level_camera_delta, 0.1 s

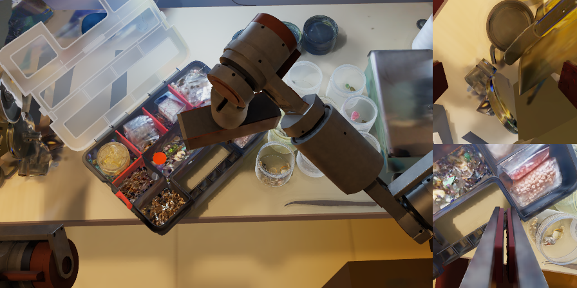R 21 866 417, 1 97 23, 97 -7 24, 1. L -421 870 399, 0 100 -1, -75 1 66, 84. Camera 986, 0 91 42, 100 0 0

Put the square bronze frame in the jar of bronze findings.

R438499499492476502501 L500500500500500500500
